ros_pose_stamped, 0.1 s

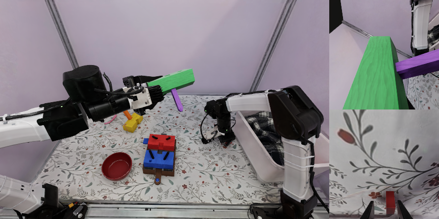R 324 -280 21, 1 -27 -96, 99 10 -2, 32. L 206 29 419, 53 -85 5, -38 -28 -88, 44. Camera -172 9 649, 77 2 -64, 2 -100 -1
right_pose: {position: {x: 0.3243, y: -0.2801, z: 0.0215}, orientation: {x: 0.663, y: 0.736, z: -0.098, w: 0.097}}
right_gripper: {position: 0.0322}
left_pose: {position: {x: 0.2062, y: 0.0286, z: 0.4186}, orientation: {x: -0.344, y: 0.598, z: -0.723, w: 0.023}}
left_gripper: {position: 0.0440}

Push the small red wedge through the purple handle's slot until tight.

right_pose: {position: {x: 0.3287, y: -0.2781, z: 0.0194}, orientation: {x: 0.664, y: 0.735, z: -0.090, w: 0.100}}
right_gripper: {position: 0.0315}
left_pose: {position: {x: 0.2062, y: 0.0286, z: 0.4187}, orientation: {x: -0.344, y: 0.598, z: -0.724, w: 0.023}}
left_gripper: {position: 0.0000}
